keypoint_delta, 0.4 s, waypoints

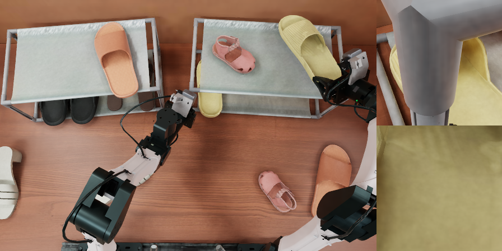R 403 720 364, -41 54 73, 88 1 48, 80. L 9 844 340, 46 31 83, 87 0 -49, 12. Camera 969, 0 96 28, 100 0 0

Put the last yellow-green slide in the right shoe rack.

R500496499512498509485497494 L500500500490500506510500494
